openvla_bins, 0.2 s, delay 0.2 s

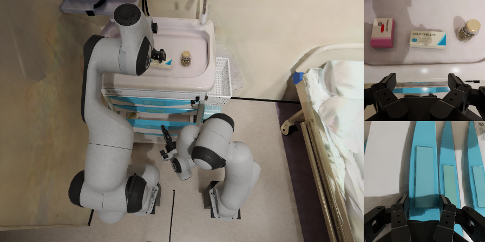R -116 51 1194, -44 -84 33, 2 -37 -93, 49. L -138 -261 814, 1 4 100, 100 9 -1, 85. Camera 1250, 2 -47 -88

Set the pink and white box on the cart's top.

129 119 133 128 128 128 26 128 127 128 129 129 128 255
